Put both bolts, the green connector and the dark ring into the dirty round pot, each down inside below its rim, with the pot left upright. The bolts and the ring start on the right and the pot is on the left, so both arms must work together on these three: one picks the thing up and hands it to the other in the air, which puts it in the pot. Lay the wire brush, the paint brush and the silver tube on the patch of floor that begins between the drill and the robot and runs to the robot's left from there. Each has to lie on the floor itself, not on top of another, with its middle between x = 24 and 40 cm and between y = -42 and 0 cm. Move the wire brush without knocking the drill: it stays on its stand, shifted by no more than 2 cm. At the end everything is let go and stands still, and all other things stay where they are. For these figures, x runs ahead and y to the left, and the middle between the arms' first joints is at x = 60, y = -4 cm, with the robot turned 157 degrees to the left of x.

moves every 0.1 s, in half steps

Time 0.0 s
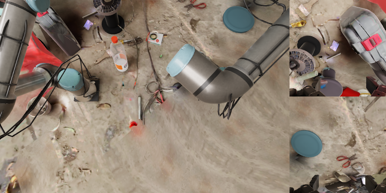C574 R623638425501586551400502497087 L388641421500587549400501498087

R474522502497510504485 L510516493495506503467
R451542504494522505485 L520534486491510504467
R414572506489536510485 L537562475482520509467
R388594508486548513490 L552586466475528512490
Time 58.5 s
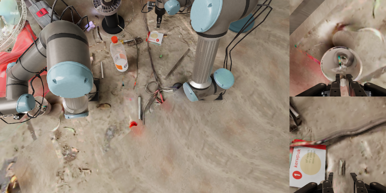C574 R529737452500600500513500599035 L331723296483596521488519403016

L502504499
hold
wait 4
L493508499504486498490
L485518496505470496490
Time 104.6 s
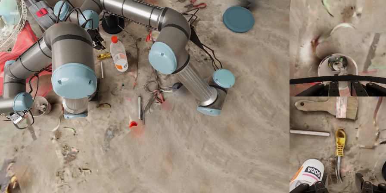C574 R438712394534594508476500597056 L333721292486598514428500431021

R540512545496496502481
R576520579495492504481
R606528604496488506490
R639534612500482509495
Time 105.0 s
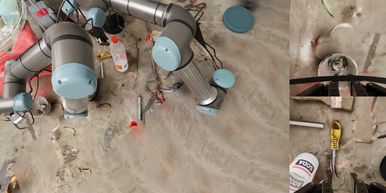C574 R446714402532594508473501596036 L333721292486598514428500431021

R662536612504478513500
R679538602506476517500
R690538592508476521500
R697536584506476522500
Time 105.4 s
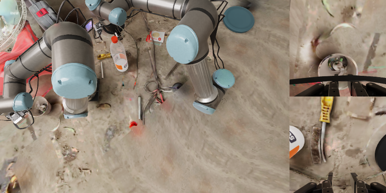C574 R466718415525596512464497593037 L333721292486598514428500431021

R699536579502476521500
R700536576496478520500
R700536576492480520500
R700536576489480519500
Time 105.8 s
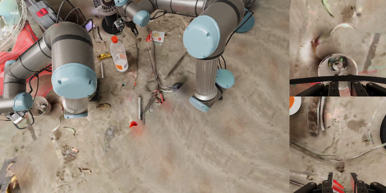C574 R490723425515598513456495590037 L333721292486598514428500431021

R700536576486480518500
R698540577486480516500
R698542577485480514500
R695546576485480514500
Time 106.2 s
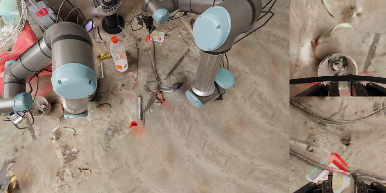C574 R514728434508599508449497586037 L333721292486598514428500431021

R692550575485480514500
R673556567486482513500
R654558560487484511500
R610570542491488509500
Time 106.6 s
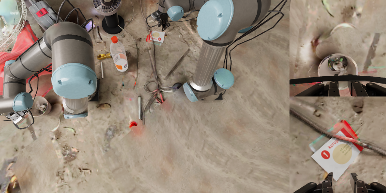C574 R535734443502600503443499582037 L333721292486598514428500431021

R572580525494492505500
R539580512495496504500
R518574505
R507554501
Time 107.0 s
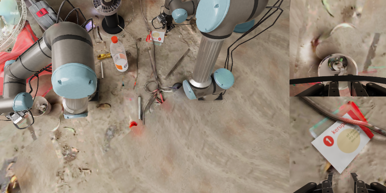C574 R542743445500600501441500581037 L333721292486598514428500431021

R502536499
R495522494
R488512488
R481506485
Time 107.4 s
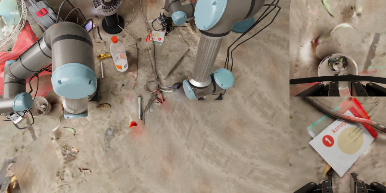C574 R542746445500600500441500581037 L333721292486598514428500431021

R475502481
R472500480
R472500480
R479498484
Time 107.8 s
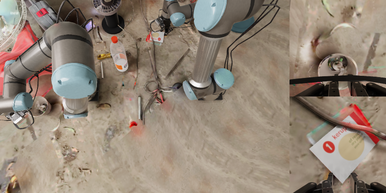C574 R539746442500600500441500581037 L333721292486598514428500431021

R486498489
R496464495
R504430503
R512398510
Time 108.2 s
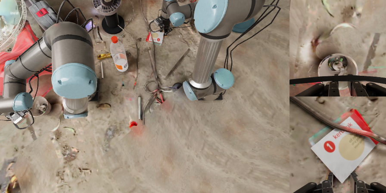C574 R538744441500600500441500581037 L333721292486598514428500431021

R520374519
R523384520
R522398518
R515428513
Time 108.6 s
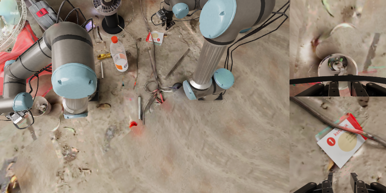C574 R540731443500600500441500581037 L333721292486598514428500431021

R509452509
R504472505
R502482504
R501488502
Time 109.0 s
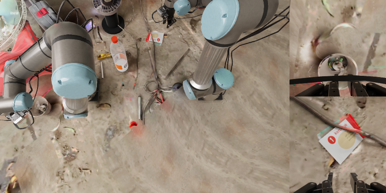C574 R541727444500600500441500581037 L333721292486598514428500431021

R501490502
R501492502
R501496502
hold
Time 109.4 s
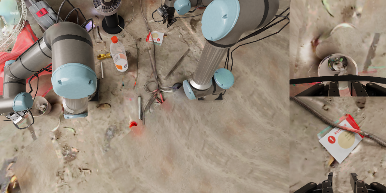C574 R541726444500600500441500581037 L333721292486598514428500431021

hold
hold
hold
hold
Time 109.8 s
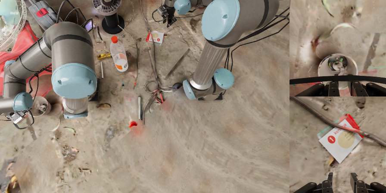C574 R541726444500600500441500581037 L333721292486598514428500431021

hold
hold
hold
hold
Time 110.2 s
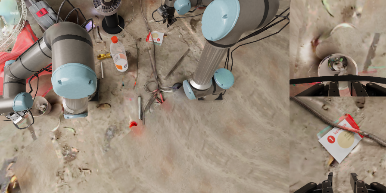C574 R541726444500600500441499581037 L333721292486598514428500431021

hold
hold
hold
hold
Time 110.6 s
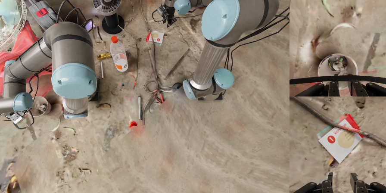C574 R541726444500600500441500581037 L333721292486598514428500431021

done
